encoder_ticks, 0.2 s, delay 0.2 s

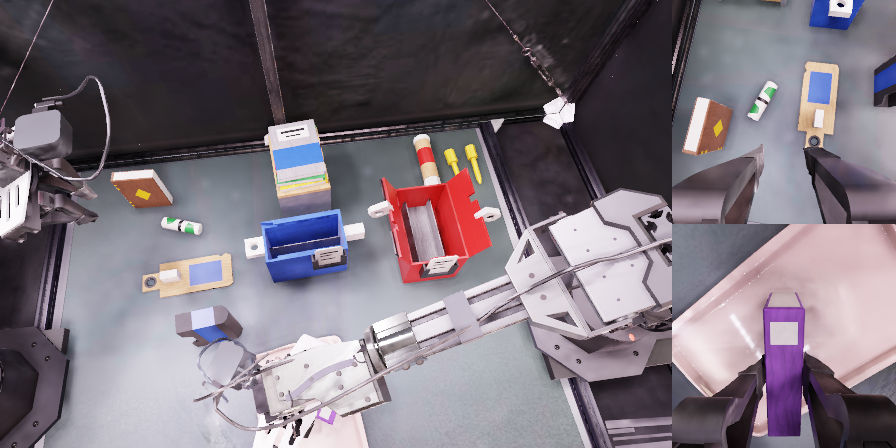R joints 9 31 -10 -1 70 40, -77 2 60, -1 -1 -100, -87 50 0, 24. L joints 58 -26 36 -19 62 52, 213 269 201, 7 -42 -91, -99 -17 0, 27. Camera -122 -38 732, 43 -6 -90, -14 -99 0
2156,2398,1940,2038,2839,2503,24,2711,1751,2456,1833,2749,2645,27

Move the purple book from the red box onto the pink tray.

2152,2397,1940,2038,2836,2506,12,2711,1751,2456,1833,2749,2645,27
